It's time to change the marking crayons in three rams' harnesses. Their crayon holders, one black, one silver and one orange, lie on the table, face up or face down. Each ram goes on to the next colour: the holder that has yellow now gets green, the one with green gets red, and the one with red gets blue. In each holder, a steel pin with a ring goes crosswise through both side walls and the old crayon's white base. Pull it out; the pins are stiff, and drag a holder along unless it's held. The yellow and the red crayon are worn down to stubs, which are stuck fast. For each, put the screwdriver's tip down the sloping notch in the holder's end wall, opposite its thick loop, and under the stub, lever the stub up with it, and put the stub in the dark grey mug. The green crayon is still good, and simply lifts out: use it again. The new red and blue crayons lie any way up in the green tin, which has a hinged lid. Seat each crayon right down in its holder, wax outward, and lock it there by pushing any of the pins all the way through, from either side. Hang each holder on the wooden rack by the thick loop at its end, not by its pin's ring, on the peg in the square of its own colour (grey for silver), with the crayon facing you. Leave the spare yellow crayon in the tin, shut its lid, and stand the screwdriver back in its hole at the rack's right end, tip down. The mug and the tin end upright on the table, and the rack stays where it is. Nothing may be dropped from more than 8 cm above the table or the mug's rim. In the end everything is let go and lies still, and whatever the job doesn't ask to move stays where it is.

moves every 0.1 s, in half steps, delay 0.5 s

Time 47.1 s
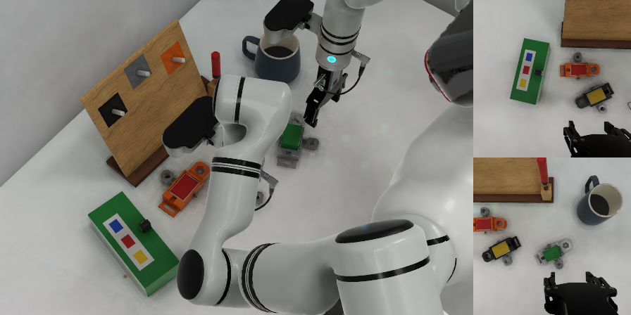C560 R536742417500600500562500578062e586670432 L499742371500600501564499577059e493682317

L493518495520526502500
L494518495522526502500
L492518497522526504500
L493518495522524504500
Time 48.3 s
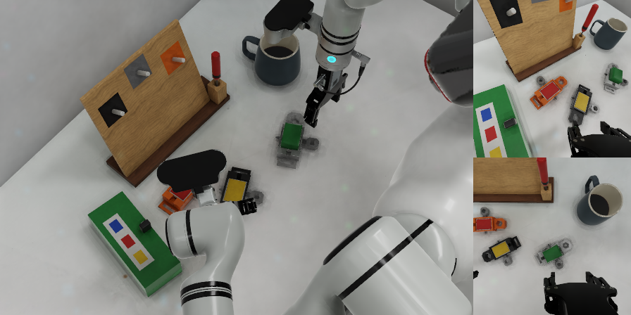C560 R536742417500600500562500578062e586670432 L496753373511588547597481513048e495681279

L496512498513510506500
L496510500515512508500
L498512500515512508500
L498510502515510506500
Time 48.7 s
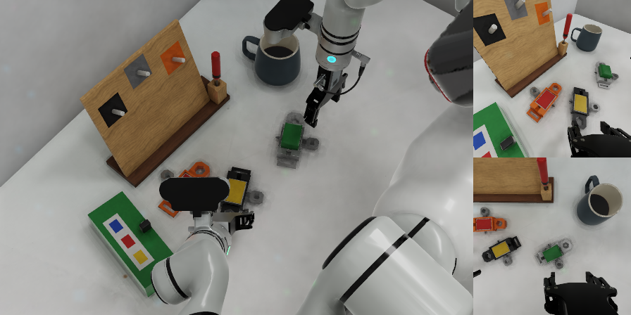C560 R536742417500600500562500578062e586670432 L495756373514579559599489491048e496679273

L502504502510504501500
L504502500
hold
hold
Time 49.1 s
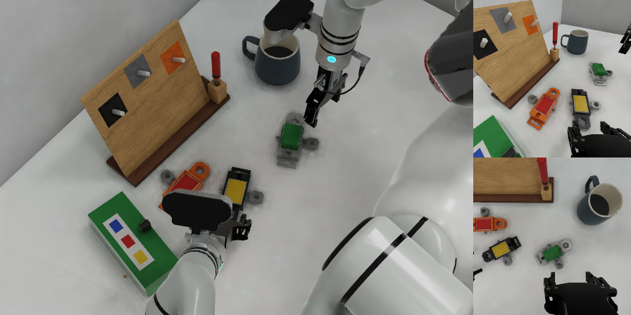C560 R536742417500600500562500578062e586670432 L494759373515574566598498480048e498680272

hold
hold
R497504472500500502472 L505510511
R493508441500500502472 L506522521
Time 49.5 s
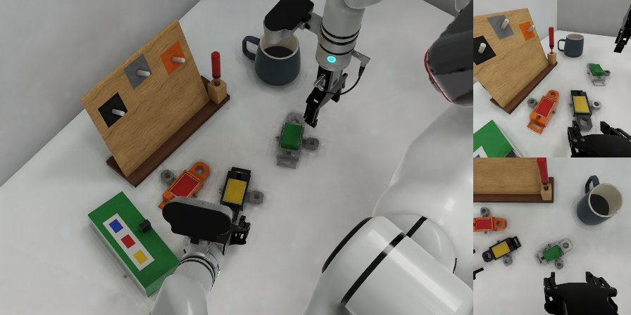C560 R536742417500600500562500578062e586670432 L494760373515571569598500478048e500681272

R494510443500496500482 L505518523
R494510445 L506512519
R493512439 L504514517
R492512427 L504514517
R495506455e479494492 L503508512
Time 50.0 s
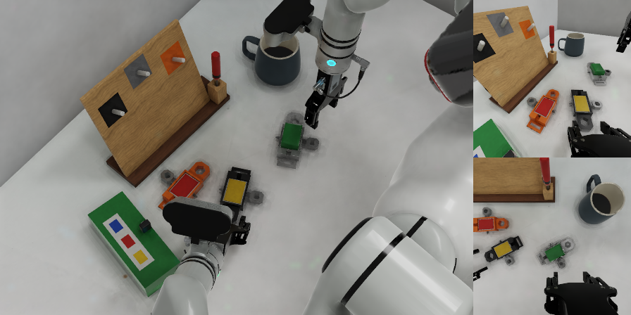C560 R535743412500600500563500578037e584671430 L495762375515571569598499479048e501682274

R495508455e476490495 L501502506
R492510447
R494508451
R496504481 L500498502500502502473
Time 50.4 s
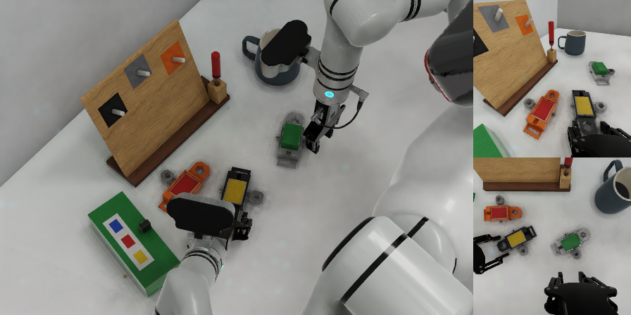C560 R534745399500600500562500578034e580674424 L495765378516571569598499479048e501684277

Re495492509 L500498502500502502473
Re497492510 L500500500500500500483
L500500500500500500490
L500500500500500500490
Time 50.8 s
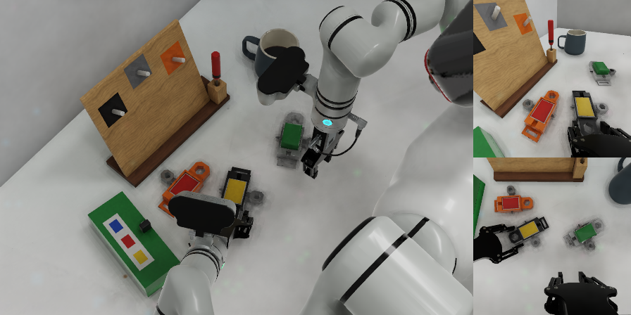C560 R533746390500600500562500579034e576673421 L496765378516571569598499478048e501685279

L500500500500500500490
hold
hold
L500476500
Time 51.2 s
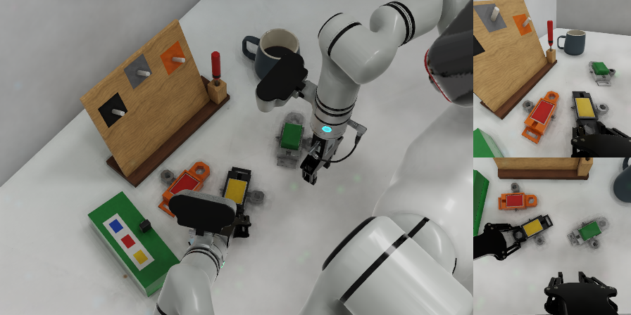C560 R533747389500600500561500579034e575673420 L496765379516571569598500478032e501684278

L500452500
L502460500500504502490
Re492482517 L506480499500508504490
Re490478521 L535486512500520502490
L558484525498530500490
L546488521498524500490
L540488521500522500490
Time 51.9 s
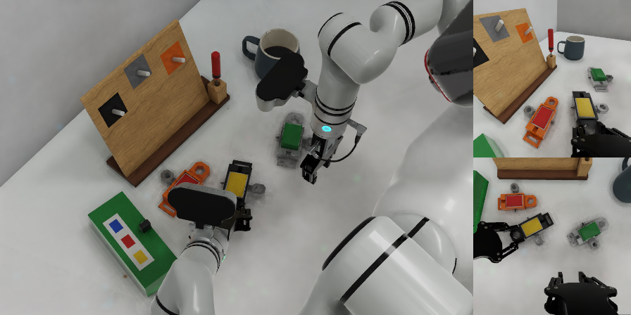C560 R533747389500600500561500579034e575672421 L496758379516571569597500478032e498682277

L546490519500524500490
Re490478517 L548488522502524500490
Re490476519 L530492516502516500490
L525494513500512498490
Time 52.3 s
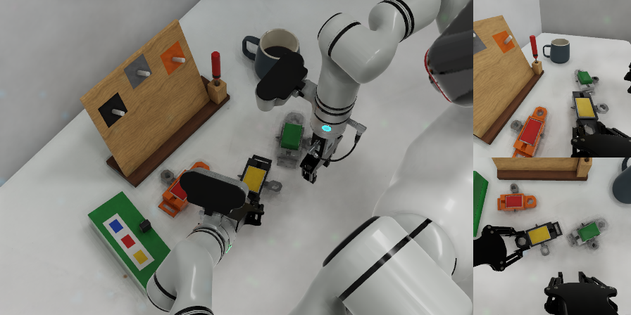C560 R533747389500600500561500579034e574670423 L504756382526572565593500463032e495681280

L525494511500512498490
L525492511500512498490
L521494508500510498490
Re493482511 L517496508502508500490e505506513
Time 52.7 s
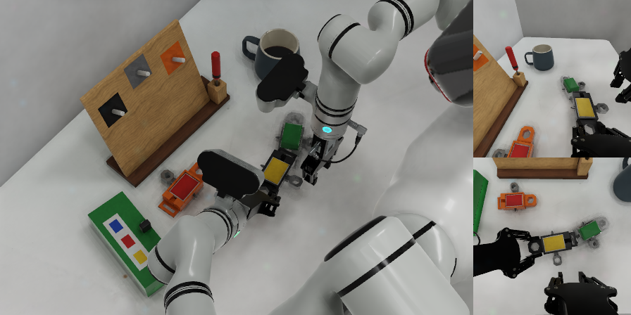C560 R533747389500600500561500579034e573669424 L512754385535572560586501449032e492681286

Re490482513 L515496506502506500490e505506511
L513496506500506498490
L513498506500506498490
L513496508500506500490
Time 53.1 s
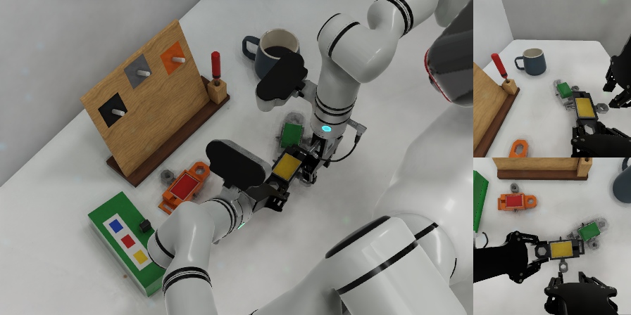C560 R533747389500600500561500579034e572667425 L516753387540571557582500443032e491681290

L510496503
L504498500
hold
hold
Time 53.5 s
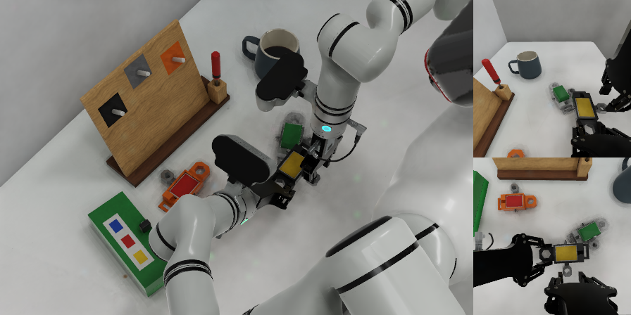C560 R533747389500600500561500579034e572666426 L518753388543571556580500439032e491682292

hold
R502516500
R502532502
R502534502500498500500
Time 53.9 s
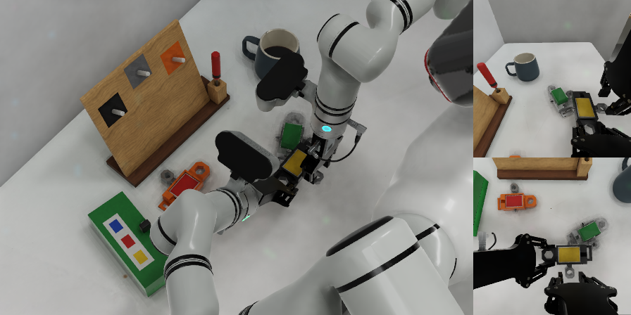C560 R533747389500600500561500579034e572666426 L519753388543571555579500438032e490682293

R500530498
R500516498
R500504498
R498500498500500502475
R498500498500500502475
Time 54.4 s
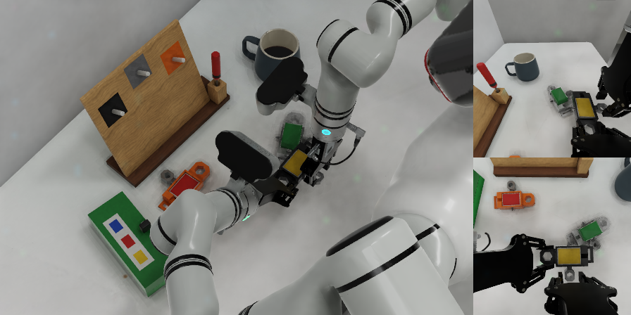C560 R533752390500600500561500579034e573667425 L519753388543571555579500438032e490682293

R500502500500500500485e498494504
R500500500500500500490e496492504
R500500502500500500490
R500500502500500500490
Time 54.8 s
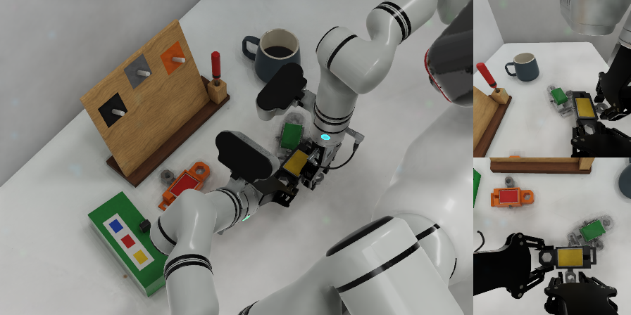C560 R533753390499600500561500579024e573668425 L519753388543571555579500438032e490682293

hold
hold
R507500495
R513500489
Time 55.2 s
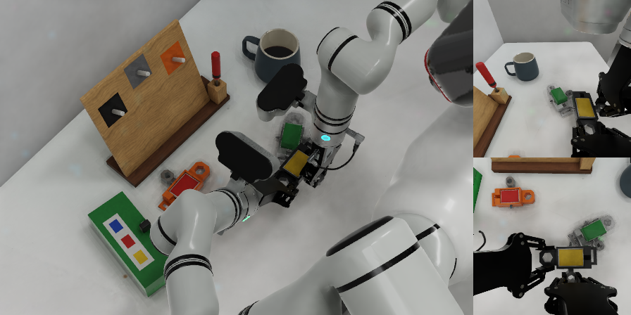C560 R533754389499600500561501579020e573667425 L519753388544571555578500438032e490682293

R520500486
R524502483
R535502474
R544500465
R553500460e502506496
R553500460e501504494
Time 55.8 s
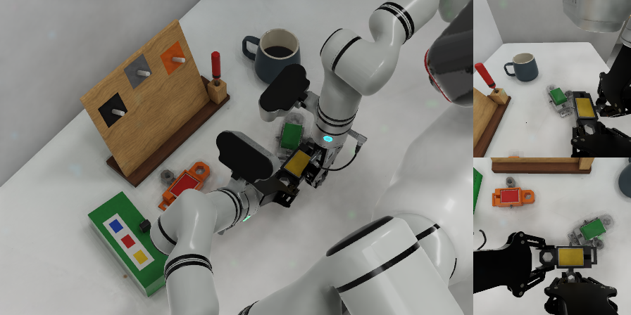C560 R535753388499600500561501579020e574668425 L520753388544571555578500438032e490682293

R551506498500488500490 L516506482500494500490
R549512534500480500490 L532512463500488500490
R535510542502488500490 L531516461498490500490
R534508538500488500490 L526514463500488500490
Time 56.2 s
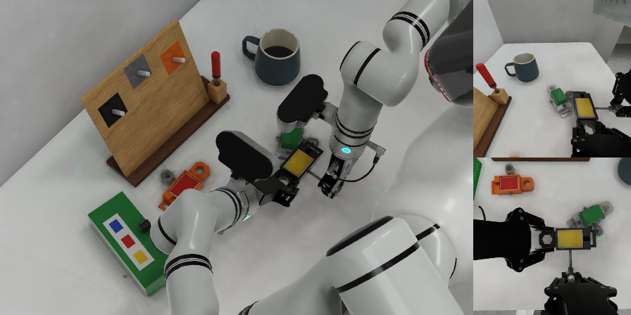C560 R543754382499600500562501579020e576669426 L520753388544571555578500438032e491682291

R541510543498480500490 L535514458500486500490
R550514554500482498490 L542518446498486498490
R530508536502490500490 L524510468500490500490
R531508532500490500490 L522510468500490500490
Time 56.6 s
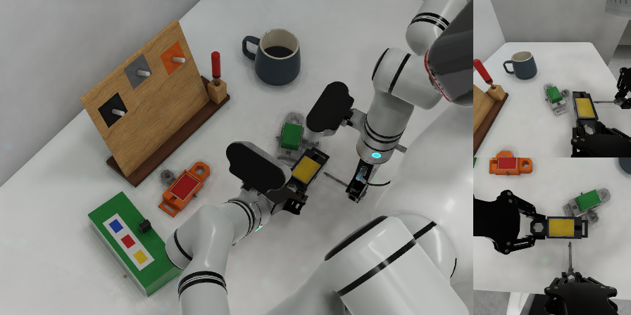C560 R553755385499600500554500584020e581669430 L524754383540571557582500443032e495683285

R540510539498482500490 L533510461500488500490
R552514556502482498490 L542518450498486498490
R530508534502490500490 L523510472500490498490
R531508532500490500490 L514506483500494498490
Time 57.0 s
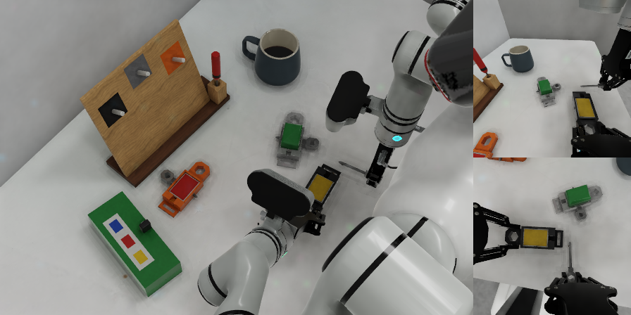C560 R561757393500600500544500590020e590665438 L530757376535571561587500450032e504684274

R538510539498482502490 L512504487500496500490
R549512550500484500490 L516508484498496500490
R530506534500490500490 L511504489
R523506527500492500490 L509506495
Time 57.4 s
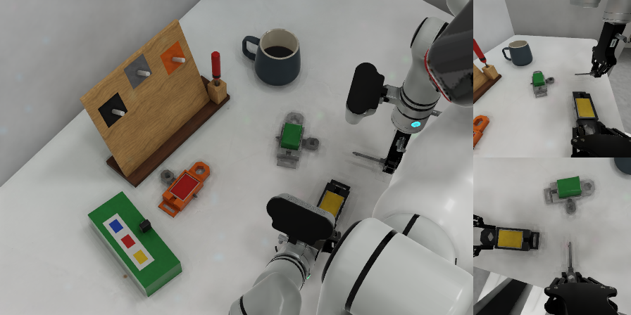C560 R569760401500600501533499594020e598661444 L536759369530571564591499458032e512683267

R522506523500490500490 L504510498
R525506525502492498490 L504512498
R516504518 L506508501
R511504511500498500490 L506504501
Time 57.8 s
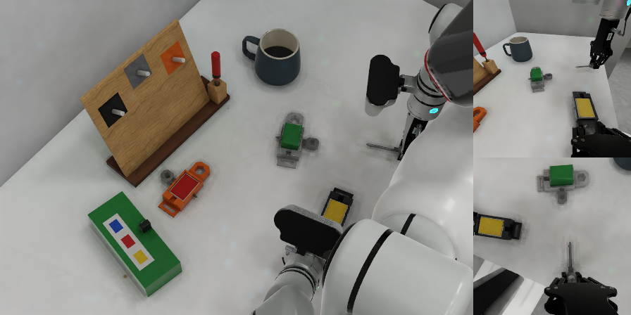C560 R576762409500600500522500598020e606656448 L538760366528571564592500460032e516683264

R507506507 L504508500
R505508507500496500490 L504512500
R506508505 L504510500
R502508502 L504504502502498500515
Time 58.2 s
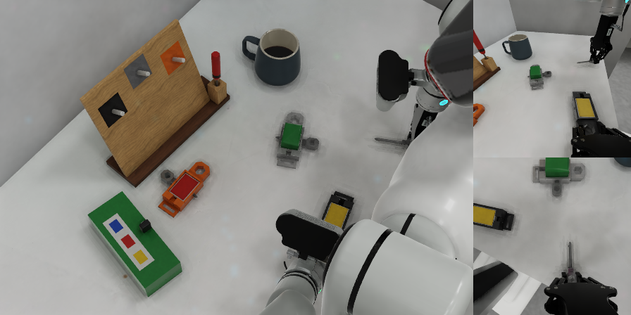C560 R580763413500600500516500599020e609653449 L538763366528571564592500460032e516683265

R502512500 L502502500502500500515
R500514498 L504500498500500498511
R500510496
R498504496
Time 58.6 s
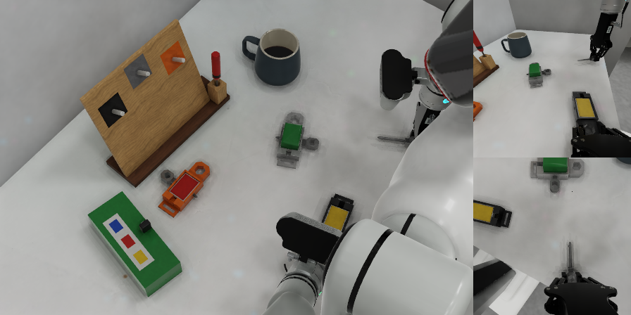C560 R581764414500600500514500599020e610653450 L538765366528571564592500461032e516684265

R498502496
hold
hold
hold
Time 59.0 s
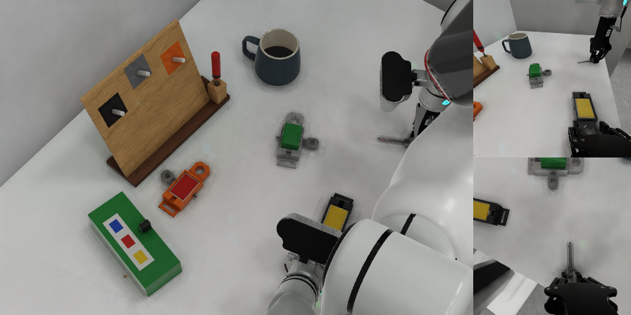C560 R582766415500600500514500599020e611653449 L538765366528571565592500461045e516684265

R500500498498500500514
R500500500500500500514
R500498502500500500510 L494482483
R500496500 L486466468
R500482498 L479474473494494495511
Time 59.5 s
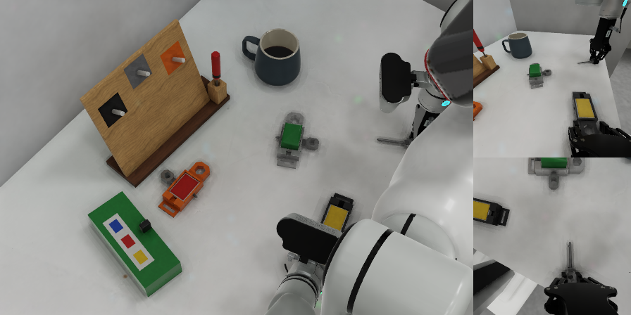C560 R581766414500600500514500599020e611654449 L538765366528571565592500461045e516683265

R500470500 L479486486491488491511
R498466504 L476490501487482486507
R499464506 L471492507484476480500
R500478504 L470490513486474480500
